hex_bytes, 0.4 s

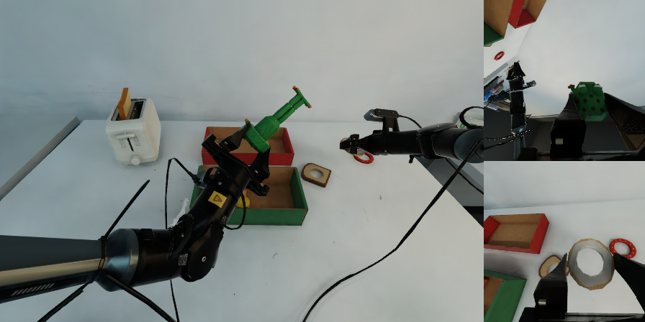R 363 391 501, -23 65 72, 97 16 16, 78. L 28 234 312, 44 -20 88, -70 -69 19, 52. Camera 512, 1 68 73, 100 -2 0

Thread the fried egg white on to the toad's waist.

97A38D4C0A6C873C82542800800800800800800E23
